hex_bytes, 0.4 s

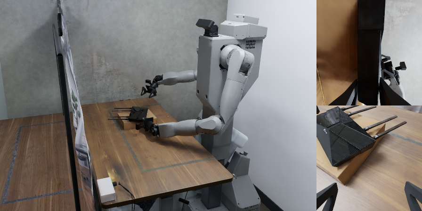R -108 758 2322, -54 48 -69, -79 0 61, 88. L -106 836 1969, -46 -3 89, 2 -100 -2, 27. Camera 908, 0 34 94, 100 0 0

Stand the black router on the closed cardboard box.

80080080080080080002780382F8067EA7FE80E5FD
